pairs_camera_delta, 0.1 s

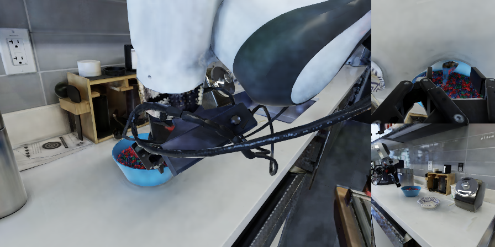R -26 73 441, -3 65 76, -82 42 -39, 57. Camera 339, 5 -91 -40

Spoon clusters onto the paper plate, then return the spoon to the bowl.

position x=+5 y=+11 z=+6 rotation rx=-0.6 ry=-0.8 rz=+0.6 grip=-9
